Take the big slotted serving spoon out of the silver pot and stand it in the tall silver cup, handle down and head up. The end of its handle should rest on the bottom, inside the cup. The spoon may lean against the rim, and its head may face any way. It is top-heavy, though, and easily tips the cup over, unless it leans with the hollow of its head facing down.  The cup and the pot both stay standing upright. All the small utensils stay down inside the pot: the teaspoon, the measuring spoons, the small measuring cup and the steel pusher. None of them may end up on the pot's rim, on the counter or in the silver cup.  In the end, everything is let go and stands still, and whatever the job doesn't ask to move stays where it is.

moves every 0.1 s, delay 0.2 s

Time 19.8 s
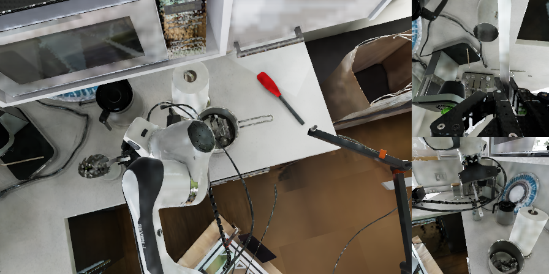C578 R439726281434575496521513403012e494690166

R454495497496500507490
R451495497496500507490
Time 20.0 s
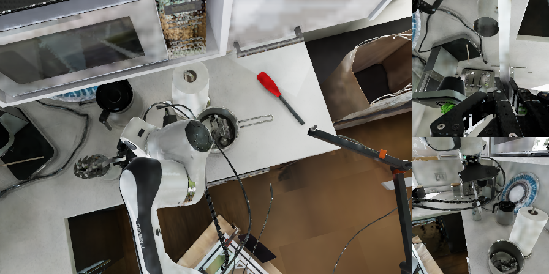C578 R435725281432573495521513403012e494690167

R466498498497500505490
R466498499496501506490
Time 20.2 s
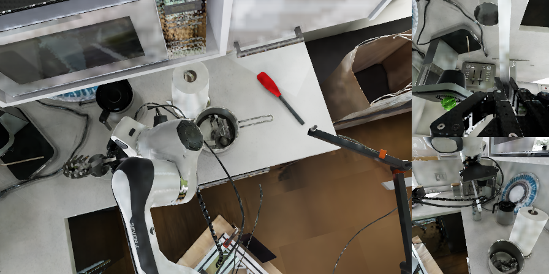C578 R427724281429570493521512403012e493690168

R464497499495501507490
R458496498495501509490
